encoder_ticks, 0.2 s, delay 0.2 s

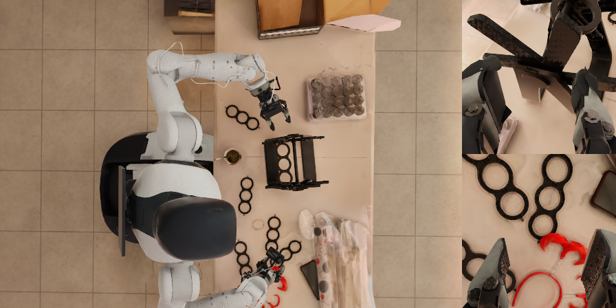R joints -101 -47 94 -127 -56 -33 68, 342 -263 170, 43 28 -86, 80 -56 22, 68. L joints 116 -37 -114 -107 70 -56 17, 351 298 304, 51 -81 -30, -86 -45 -25, 57. Camera 199 180 2010, -2 0 -100, 100 1 -2
899,1516,3122,599,1406,1668,2822,68,3366,1622,756,826,2846,1410,2247,57

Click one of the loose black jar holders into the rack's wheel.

888,1655,3030,601,1410,1550,2827,67,3101,1770,1068,993,3147,1459,2687,57
